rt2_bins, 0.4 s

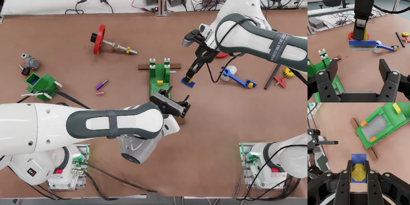R 305 -102 334, -34 38 -86, 71 -49 -50, 23. L 248 -62 314, 77 -52 -37, -55 -84 3, 74. Camera -47 30 1042, 33 2 -94, -1 -100 -3

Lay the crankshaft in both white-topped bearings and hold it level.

0 125 95 119 106 113 116 255 148 167 125 138 128 142 40
